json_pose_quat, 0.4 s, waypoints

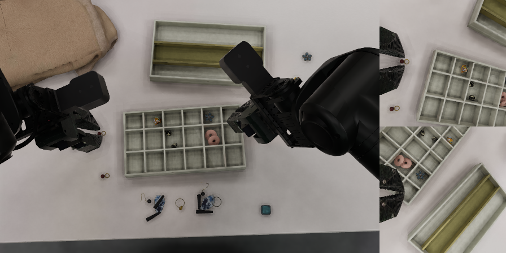R 417 -100 51, 28 24 -93, 64 -77 0, 4. L 403 174 16, 9 -33 -94, -96 -28 0, 14. Camera 157 3 943, 26 -1 -97, -4 -100 0
{"right": {"position": [0.417, -0.100, 0.051], "rotation": [0.065, -0.923, -0.336, -0.177], "gripper": 0.004}, "left": {"position": [0.403, 0.174, 0.016], "rotation": [0.107, 0.787, -0.591, 0.138], "gripper": 0.014}}

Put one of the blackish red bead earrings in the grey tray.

{"right": {"position": [0.417, -0.098, 0.048], "rotation": [0.065, -0.922, -0.336, -0.180], "gripper": 0.019}, "left": {"position": [0.402, 0.173, 0.022], "gripper": 0.000}}
